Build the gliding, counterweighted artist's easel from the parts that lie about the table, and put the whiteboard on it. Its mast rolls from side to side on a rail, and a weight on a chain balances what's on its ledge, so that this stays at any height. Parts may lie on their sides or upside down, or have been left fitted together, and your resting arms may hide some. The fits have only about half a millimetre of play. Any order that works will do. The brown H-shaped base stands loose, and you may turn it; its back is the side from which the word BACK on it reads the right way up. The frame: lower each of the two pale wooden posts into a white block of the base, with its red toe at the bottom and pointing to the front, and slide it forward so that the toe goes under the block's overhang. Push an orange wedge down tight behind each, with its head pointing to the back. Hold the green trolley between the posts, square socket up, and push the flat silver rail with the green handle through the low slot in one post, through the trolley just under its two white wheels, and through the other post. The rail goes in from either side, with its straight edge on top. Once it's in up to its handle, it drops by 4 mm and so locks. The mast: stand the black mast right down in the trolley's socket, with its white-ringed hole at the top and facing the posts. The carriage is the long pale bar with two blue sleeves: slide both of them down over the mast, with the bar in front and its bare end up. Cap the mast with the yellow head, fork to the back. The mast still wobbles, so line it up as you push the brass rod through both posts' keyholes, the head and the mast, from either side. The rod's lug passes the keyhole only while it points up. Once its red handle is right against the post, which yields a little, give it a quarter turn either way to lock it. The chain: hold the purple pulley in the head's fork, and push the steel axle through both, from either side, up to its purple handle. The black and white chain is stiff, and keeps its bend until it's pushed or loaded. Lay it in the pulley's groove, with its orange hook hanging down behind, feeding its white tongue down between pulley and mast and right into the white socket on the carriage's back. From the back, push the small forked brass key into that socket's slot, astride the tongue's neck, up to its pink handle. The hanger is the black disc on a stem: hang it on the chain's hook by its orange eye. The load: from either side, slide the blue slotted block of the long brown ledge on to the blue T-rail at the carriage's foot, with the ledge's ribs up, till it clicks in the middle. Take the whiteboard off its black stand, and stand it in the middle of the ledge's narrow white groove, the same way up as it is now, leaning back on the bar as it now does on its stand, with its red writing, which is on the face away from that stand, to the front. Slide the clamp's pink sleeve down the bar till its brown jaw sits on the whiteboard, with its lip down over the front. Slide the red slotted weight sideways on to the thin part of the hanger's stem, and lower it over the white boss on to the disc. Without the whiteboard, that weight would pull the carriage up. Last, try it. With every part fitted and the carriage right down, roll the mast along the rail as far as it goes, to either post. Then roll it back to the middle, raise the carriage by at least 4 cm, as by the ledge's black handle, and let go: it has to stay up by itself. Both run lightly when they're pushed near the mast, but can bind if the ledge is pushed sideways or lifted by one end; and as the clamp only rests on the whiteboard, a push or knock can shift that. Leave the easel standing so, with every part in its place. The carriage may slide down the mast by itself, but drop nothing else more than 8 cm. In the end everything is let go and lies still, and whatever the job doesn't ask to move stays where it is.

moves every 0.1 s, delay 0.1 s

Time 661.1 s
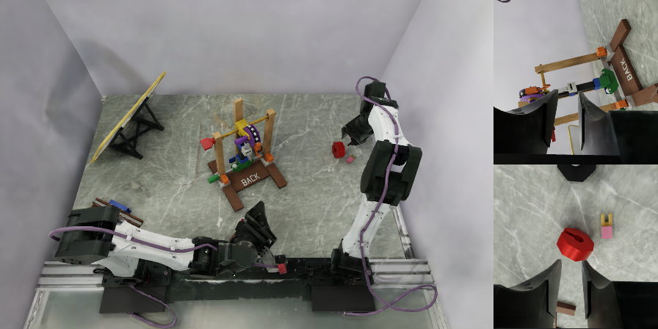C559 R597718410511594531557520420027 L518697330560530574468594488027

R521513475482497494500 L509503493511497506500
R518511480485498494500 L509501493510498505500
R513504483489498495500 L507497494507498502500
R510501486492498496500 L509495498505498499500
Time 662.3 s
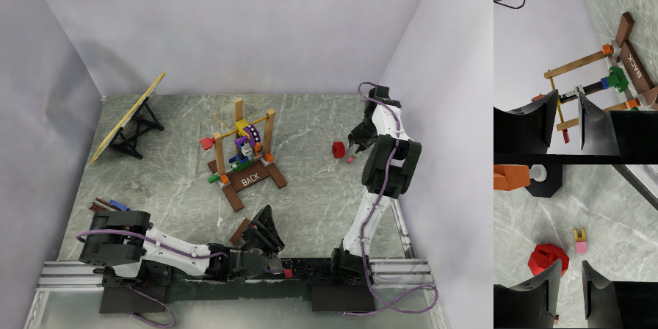C559 R603727407514597520559508420027 L522701331556527578458591499027

R504504489494500498500 L509494499500500496500
R503503489494499498500 L508495499500500497500
R503503488494499498500 L508495499500500497500
R503502489494499498500 L508495499500500497500
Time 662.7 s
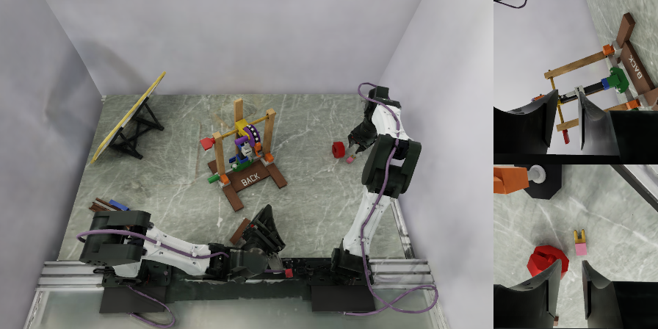C559 R603727407514597520560508420027 L522701331556527578458591499027

R503501489495499498500 L508495499500499497500
R503501489495500498500 L508495499500499497500
R503501489495500498500 L508495499500499497500
R503501489495500498500 L507496499
R503501488495500498500 L507497499
R503501488495500498500 L505497500
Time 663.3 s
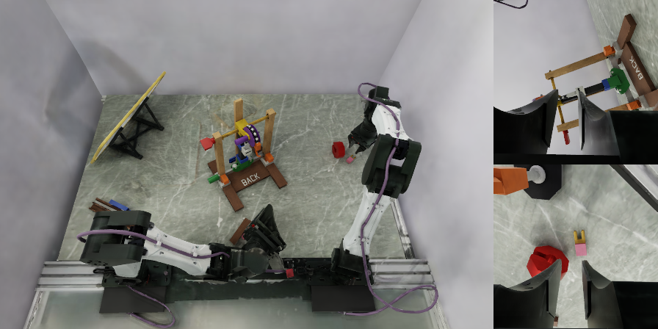C559 R604727407514597520560508420027 L523701331557526578459591499027

R502501489495500498500 L504497500
R502501490495499498500 L504497500
R501500490495499498500 L504497499
R501500490495499498500 L504497499
R501500490495499498500 L504497499
R501500490495499499500 L504497500
R500500490495499499500 L504497500
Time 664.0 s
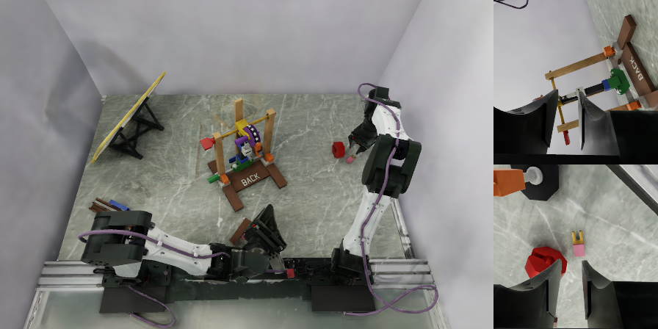C559 R604727407515597519559507420027 L524701331557526578459591499027

R500500490495499499500 L503497500
R500500490495499499500 L502497500
R500500490495499499500 L502497500
R500500490495499499500 L501497501
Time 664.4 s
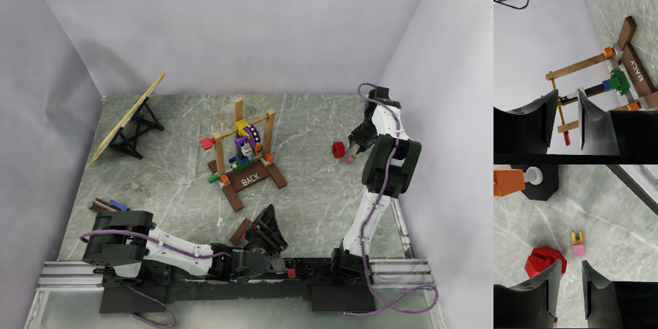C559 R604727407515597519560506420027 L524700331557526578459591499027

R500500491496500499500 L500498501
R500500493497500499500
R500500496
R500499498
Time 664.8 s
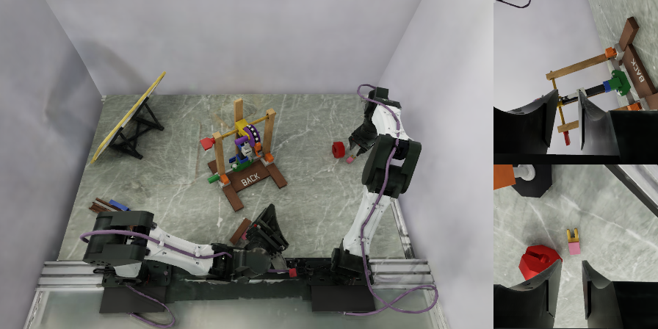C559 R604728405516597516560504420027 L524700331557525579460592499027

R500499498
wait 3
R500502500500498499500
R500505501501496498500
R500509501502495497500
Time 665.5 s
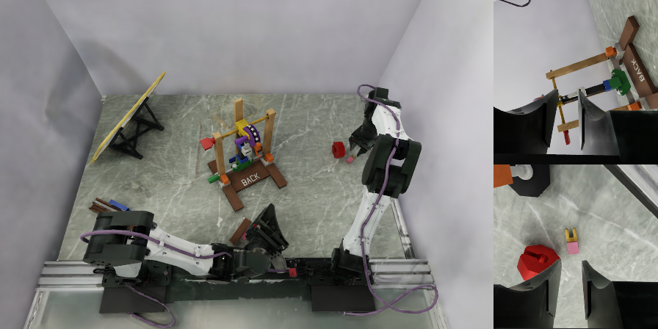C559 R604728404516597515561503421027 L524700332556525579460592499027

R500511503503494496500
R500510506505494496500
R502506511507494495500
R503506513508495496500
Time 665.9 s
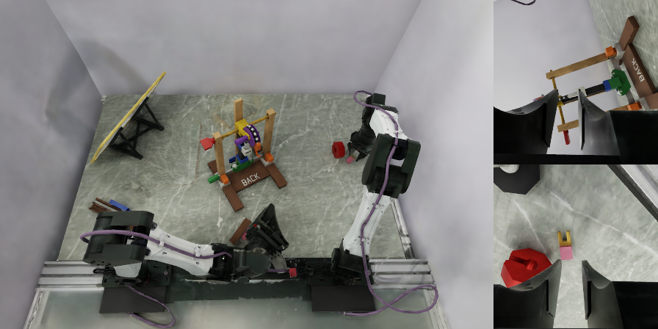C559 R604734402517598514564500423027 L524700332556525579461592499027

R504505514508496496500
R503501514507497497500
R503501513506498498500
R503502512505499498500
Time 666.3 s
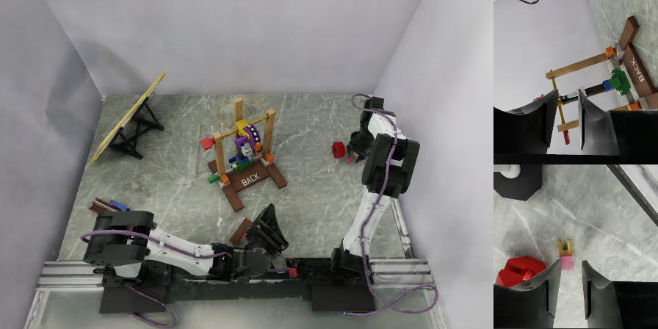C559 R605736404518597518566501425027 L524700332556525579461592499027

R503505510504499499500
R502507509503499499500
R502510508
R501511507
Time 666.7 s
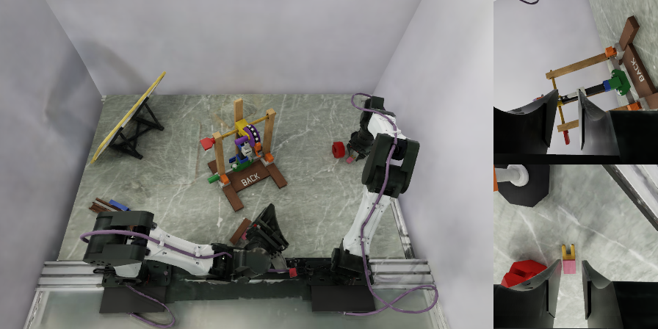C559 R606737405519596519567502426027 L524700332556525579461592499027

R501510507
R501508506
R501506505
R501504504
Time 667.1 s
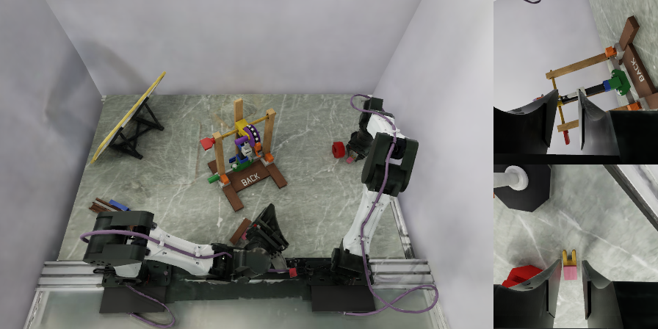C559 R606739406519596519567502426027 L524700332556525579461592499027

R500503504
R500503504
R500503504
R500503504
R500503503
R500503504
R500503504
R500503504
R500503504
R500503504
R500503503
R500503502
R499502501
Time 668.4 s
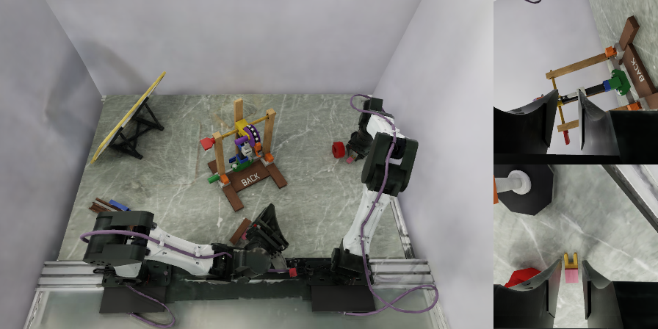C559 R606740407519596521567503426027 L524700332556525579461592499027

hold
hold
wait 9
R500500500500500500473
R500501500500500500473
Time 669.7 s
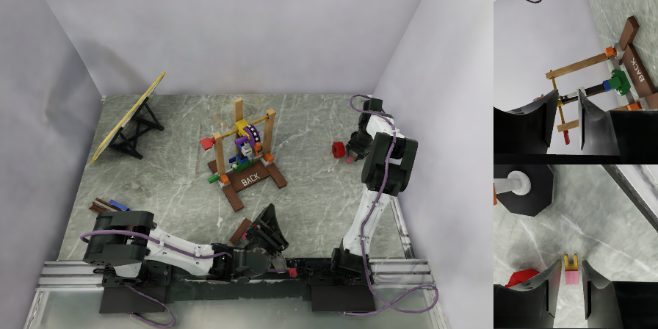C559 R606740407519596521567503426017 L524700332556525579461592499027

R500501500500500500483
R500501500500501500484
R499501500500500500484
hold
R497491498
R495481495
R490462490
R485443486
R469431481502497500490
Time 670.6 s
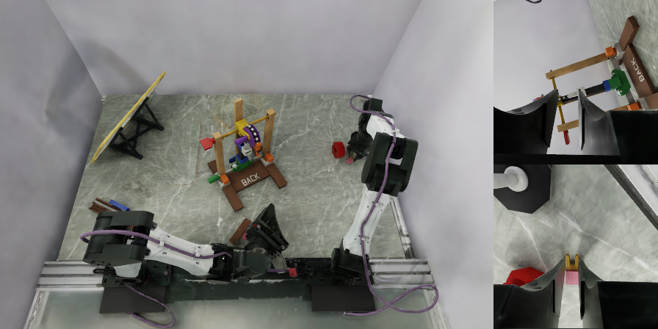C559 R605738404518597518568501426017 L524700332556525579461592499027

R457423480504494500490
R465439485505496500490
R464458481502495501490
R466477476499495502490
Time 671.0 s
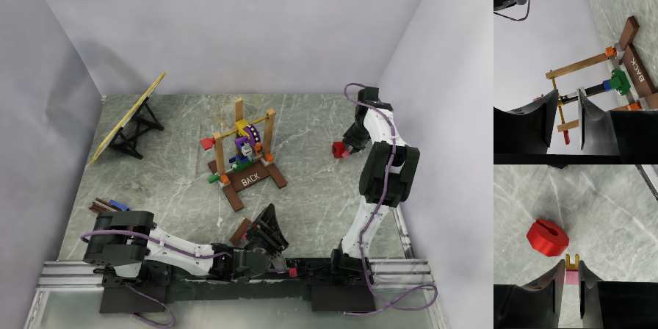C559 R593719402518595526573505432017 L524700332556525579461592499027

R462484471497494503490
R466482476499495503490
R464475480502493503490
R464474480504493504490
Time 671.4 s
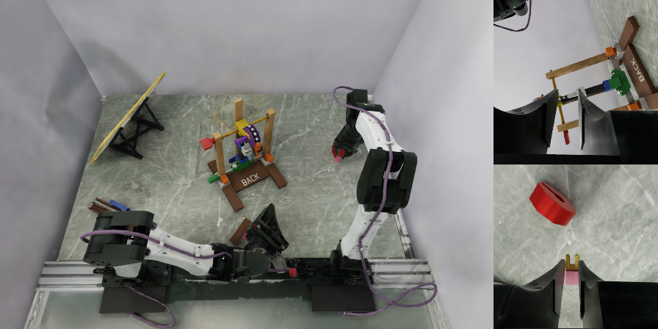C559 R584718395515596523578503437017 L524700332556525579461592499027

R459476475503491504490
R463480479503493504490
R462480480503492505490
R462480480503492506490
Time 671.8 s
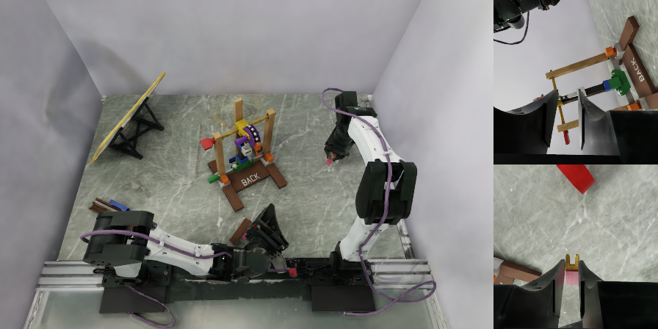C559 R573714390511596527583506445017 L524700332556525579461592499027

R458480477503490507490
R463481480503492506490
R463480479504492507490
R463480478504491508490
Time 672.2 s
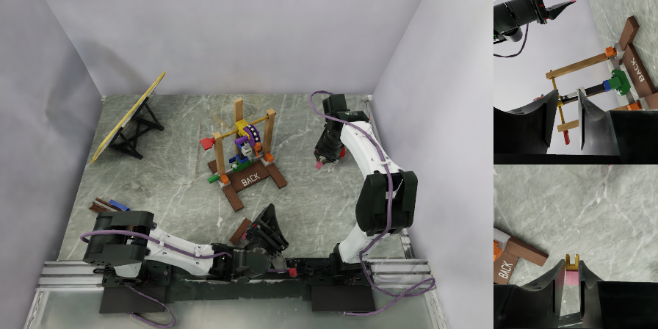C559 R563710385505595530588510454017 L524700332556525579461592499027

R457480475504489509490
R464481480504491508490
R464481479503491509490
R464481477503490509490
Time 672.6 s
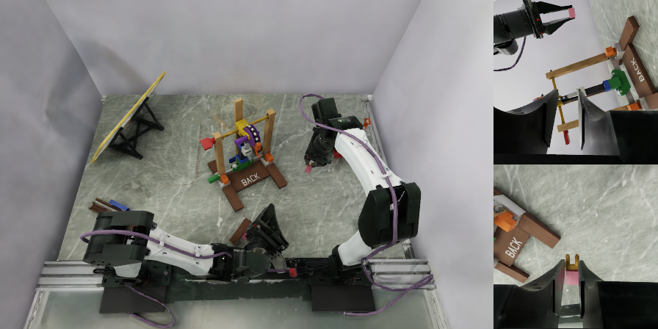C559 R552706379496594534592516465017 L524700332556525579461592499027

R459481473503489510490
R464482476503490509490
R466481474503490509490
R467483472502490509490
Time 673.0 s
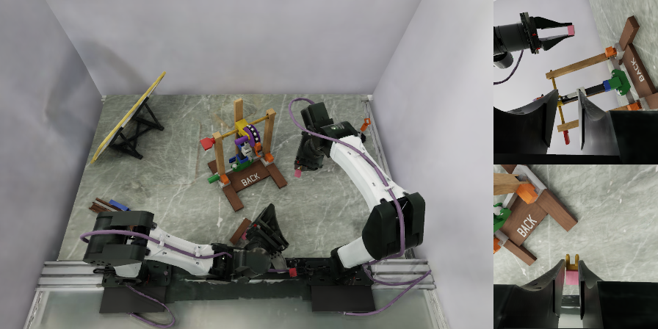C559 R541702373486592536595523477017 L524700332556525579461592499027

R463483466502489510490
R468484471501490509490
R473486471501492509490
R478489472500494508490
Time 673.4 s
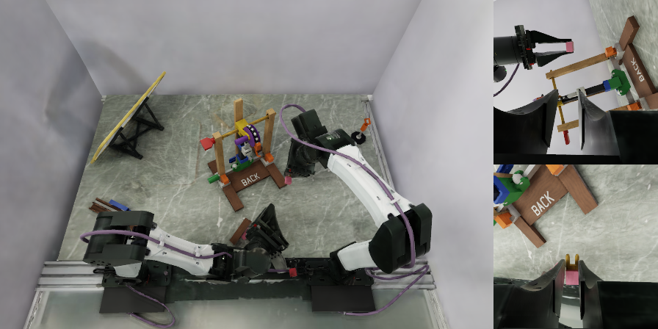C559 R532699365477591535595529488017 L524700332556525579461592499027

R480491470500494507490
R480490473501494507490
R484490479501496507490
R489493482500498506490
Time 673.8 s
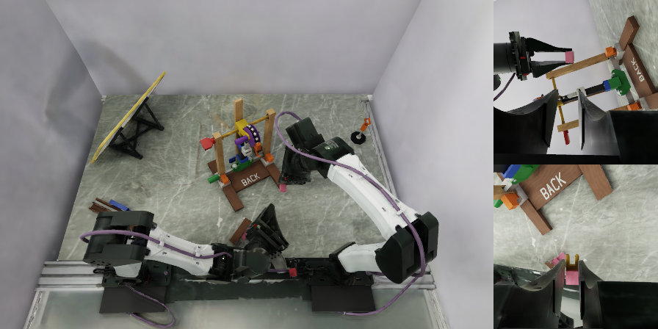C559 R527699358472590534595532495017 L524700332556525579461592499027

R491495485500499505490
R492496486500500504490
R492495487501500504490
R493495488501500504490
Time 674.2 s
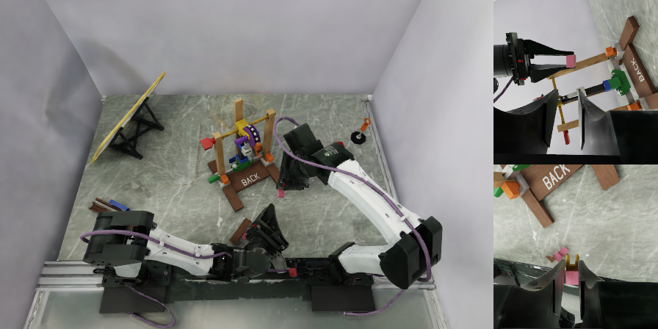C559 R526699354470590532594533495017 L524700332556525579461592499027

R494495489501500504490
R495495491502501504490
R496494494502501504490
R496493497502501503490
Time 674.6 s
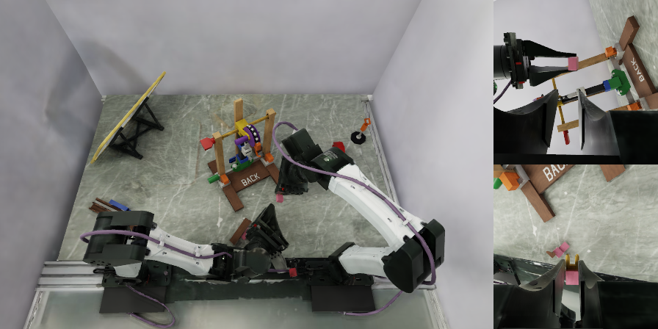C559 R525700351469590531594534496017 L524700332556525579461592499027

R497492500502501503490
R497492501502501503490
R497492501502501503490
R497492501502501503490
R497492501502501503490
R497492501502501503490
R497492501502501503490
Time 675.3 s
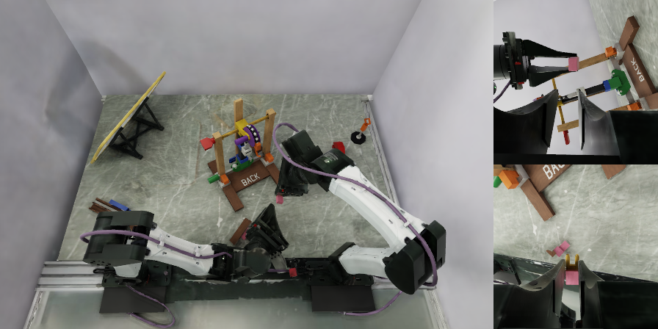C559 R525700351469590532594534495017 L524700332556525579461592499027

R497493501502500502490
R497494501
R497495501
R497495501
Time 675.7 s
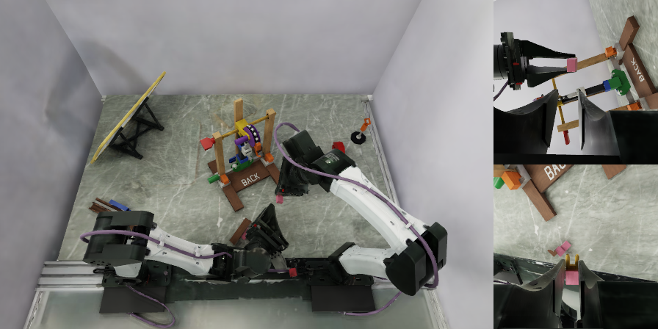C559 R525700350468589532594535495017 L524700332556525579461592499027

R497495501
R497495501
R498495502
R498495502
R499496502
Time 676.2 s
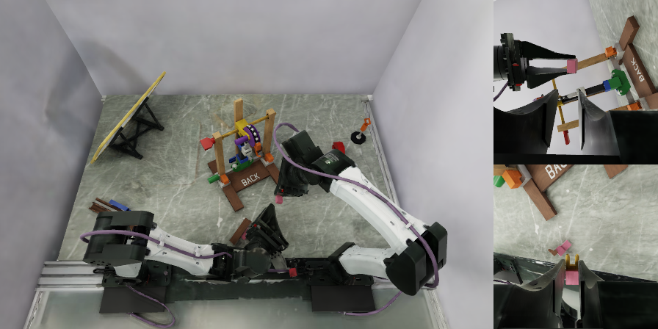C559 R524699350468589532593535495017 L524700332556525579461592499027

R499496502
R499496502
R499496502
R499496502
R499496502
R499496502
R499497502
R500498501
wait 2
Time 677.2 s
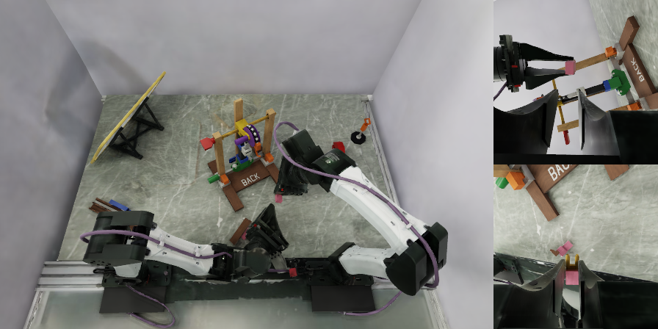C559 R524698351468589533593536495017 L524700332556525579461592499027

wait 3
L502500501499500500500
L503500503497499500500
L505501504495499500500
L506502505494498500500
L505505506493498501500
L504507506493498502500
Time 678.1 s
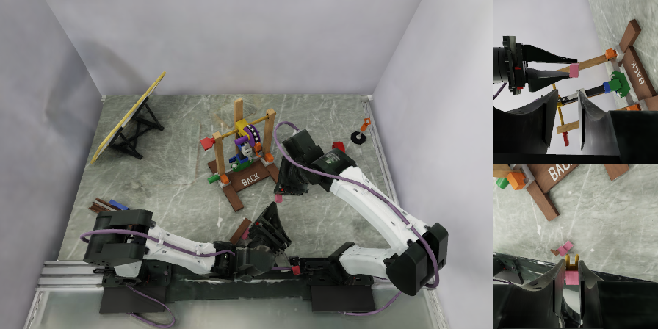C559 R524698351467589533593536495017 L526698333555527579463593494027

L504508506492498503500
L504509505492498503500
L506510508493499503500
L507512510495499503500
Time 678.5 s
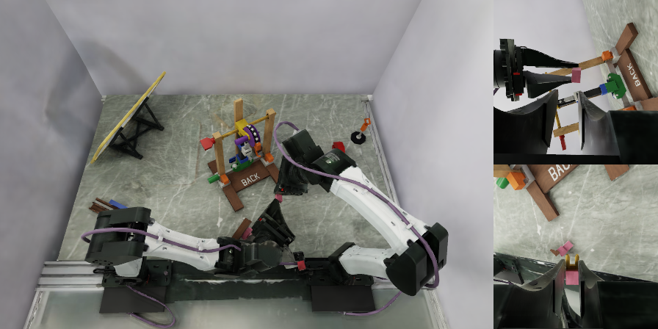C559 R524698351467589533593536495017 L528698334554531578464593488027

L505512508496500504500
L505511508497500503500
L505508506498501502500
L506506507
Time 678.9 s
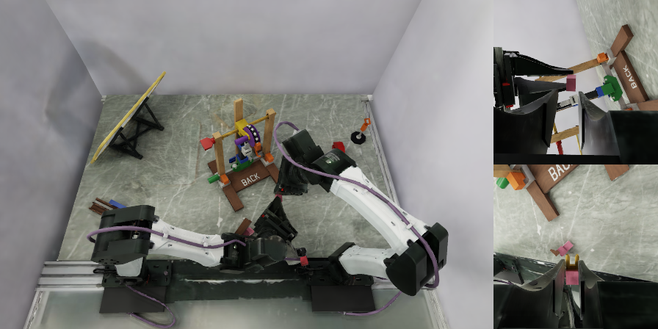C559 R524698351467589533593536495017 L529700337553534578462591485027

L505505506
L506503505
L507501505
L507500506
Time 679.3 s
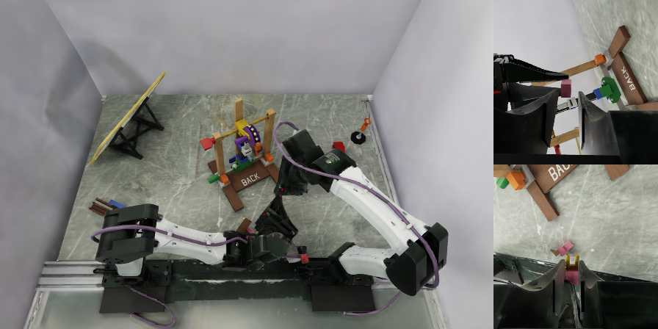C559 R524698351467589533593536495017 L530702339552536577461591484027

L507500506
L506499504
L506498502
L505497501
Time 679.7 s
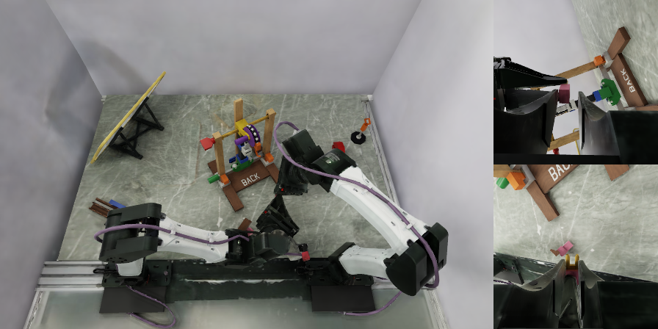C559 R524698351467589533593536495017 L531703340552536577461591484027

L504497501
L504497501
L503497501
L503497501
L503497501
L503497501
L503497501
L503498501
L502498501
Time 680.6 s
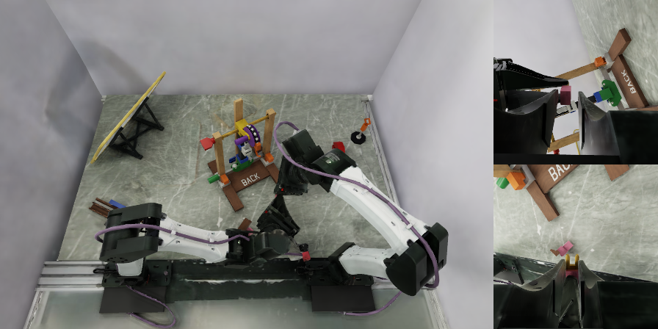C559 R524698351467589533593536495017 L532703340553536577461591484027

hold
hold
hold
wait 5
L501501500500500500473
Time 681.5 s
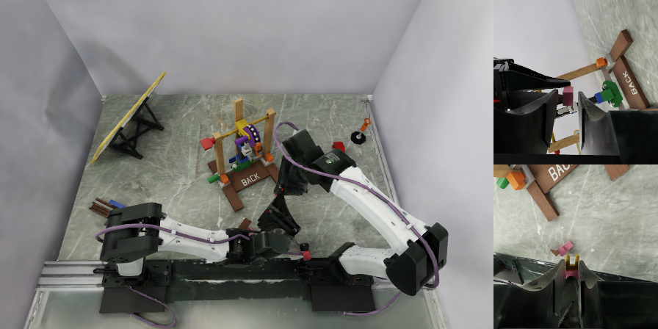C559 R524698351467589533593536495017 L532702340553536577461591484027

L501501500500500500473
L501501500500500500483
L500501500500500500489
L500501500500500500489
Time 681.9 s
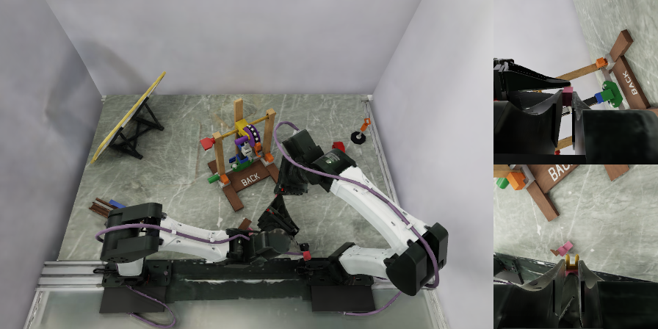C559 R524698351468589533593536496017 L532702340553536577461591485012

L500500500500500500489
R500501500500500500515
R500500500500500500515
R500500500500500500514
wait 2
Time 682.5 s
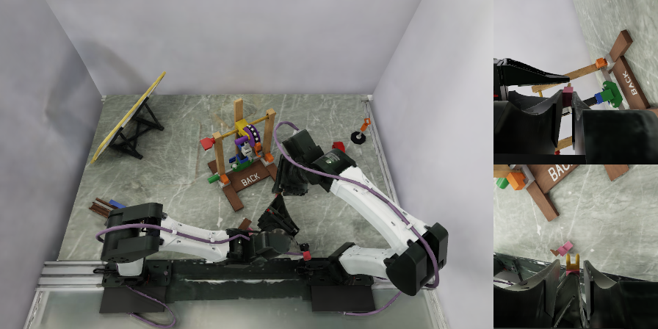C559 R524698351468589533593536496031 L532703340553536577461591485012

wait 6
R506489502
R512477504
R520477516503503497500
R527487525504505493500
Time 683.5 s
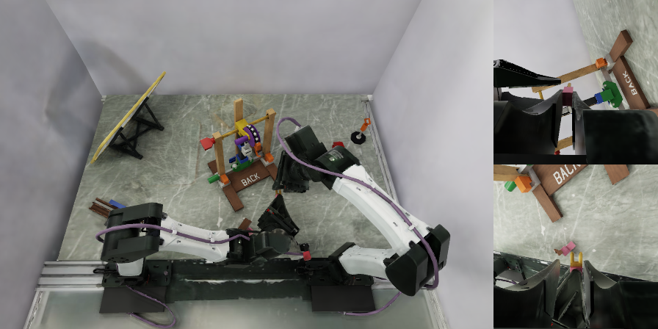C559 R525691354466586538592539496031 L532703340553536577461591485012

R528501526502506490500
R529515530502508487500
R528521534503509485500
R528523538506510485500
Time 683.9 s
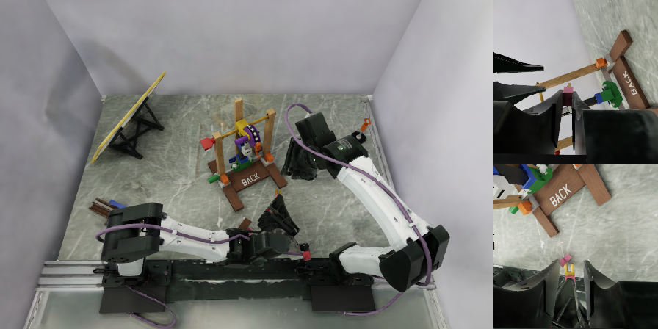C559 R532691362474587543594533490031 L532703340553536577461591485012

R522519531506508488500
R524521532507509488505 L500498504501498498490
R527525533506510487505 L500496507502496497490
R531531536506512485500 L500495510503494496490
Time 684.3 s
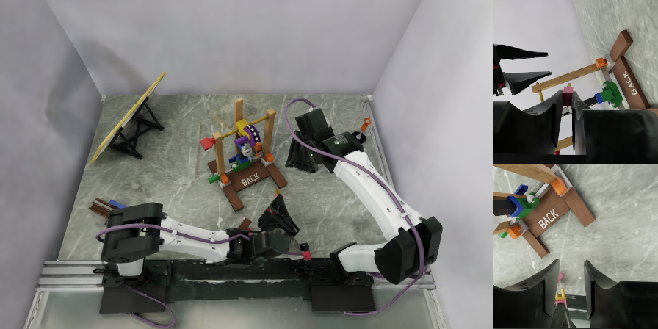C559 R537693372485584552595526485035 L532702341553535577462591485012

R535533539506514484500 L498494515505491494490
R536531539508514484500 L496494518507488494490
R536526537509514484500 L494494519507487493490
R538524537510515484500 L493492520508485492490
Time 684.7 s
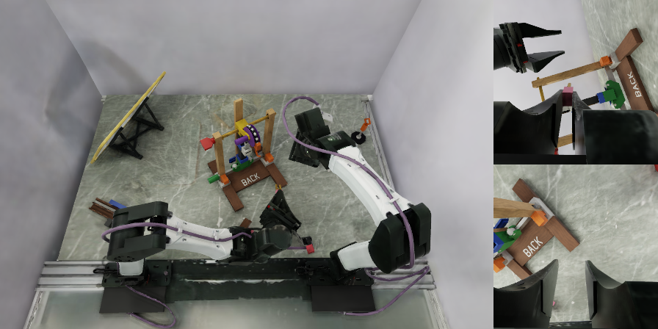C559 R545700383501581558595517475035 L532701346548529583468594486012

R539523537510515484500 L491490520508484491490
R539522534509515485500 L490490519507484491490
R541521533509516485500 L487492519507484491490
R543520532509516485500 L484493519507483491490
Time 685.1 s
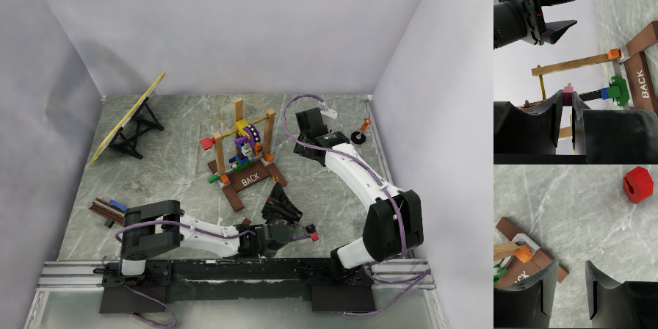C559 R553705393517575564593510465035 L531698352539520590478597488012

R540518528509515486500 L485495517506484492490
R543518527509516485500 L482497518506483492490
R544516527510517485500 L480498519505482491490
R541514523509516486500 L481499517504484492490
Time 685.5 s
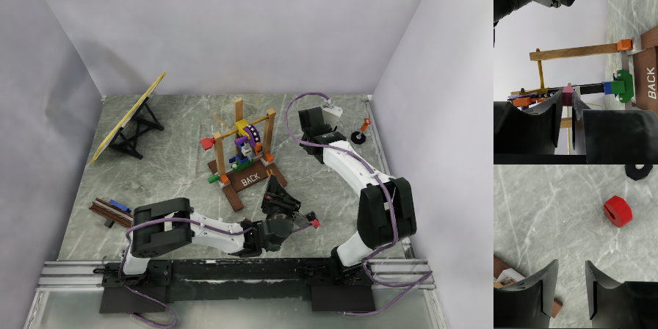C559 R562708403532566568588505454035 L527697359526512596488599491012

R544514522509517486500 L479501520504485493490
R546513521510518486500 L477502522503487493490
R542512517508517487500 L480503519503489495490
R546514514508518487500 L482503519502493497490
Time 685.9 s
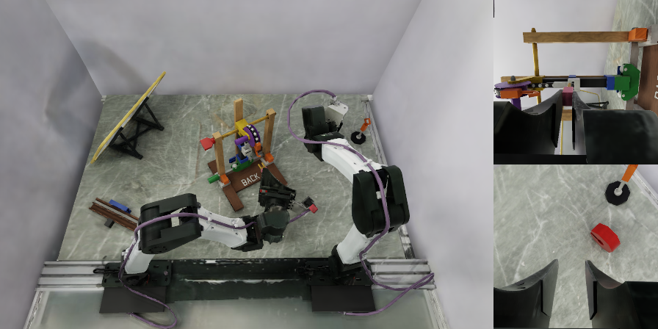C559 R573709412547555569581503442035 L521696366514507599497600494012

R548513513509519487500 L485504517501496500490
R542511509508517488500 L489505513
R546513507507519488500 L492507508
R547514504507519488500 L496508502499501504490
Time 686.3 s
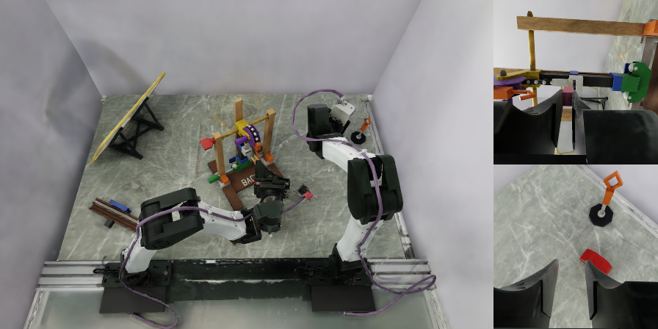C559 R583711417561544566573502432035 L517695372508505600501600495012

R544513503507518489500 L499508498499502504490
R544513502505516491500 L499509498499502504490
R539511502504514492500 L499509498499502504490
R535510502503512493500 L499509498499502504490
